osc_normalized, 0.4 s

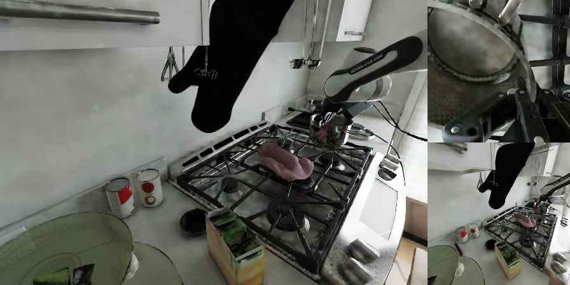R 573 -356 161, 34 -22 -92, 18 97 -17, 8. Camera 274 561 503, 65 -62 -43, -69 -72 -1

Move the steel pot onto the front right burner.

[-0.066, -0.033, -0.102, 0.004, -0.008, -0.134, 1.00]
